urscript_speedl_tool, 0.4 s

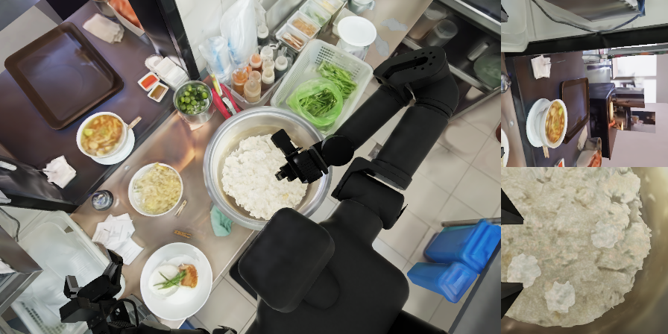R 129 908 225, -13 98 17, 81 1 58, 59. L -442 751 -63, -57 24 78, 81 3 58, 107. Camera 1059, 0 97 25, 100 0 0

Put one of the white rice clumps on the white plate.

speedl(in_tool([-0.021, 0.033, 0.003, 0.00, -0.07, 0.00]), a=5) # right
rq_move(115) # right
speedl(in_tool([0.000, 0.000, 0.000, 0.00, 0.00, 0.00]), a=5) # left
rq_move(0) # left
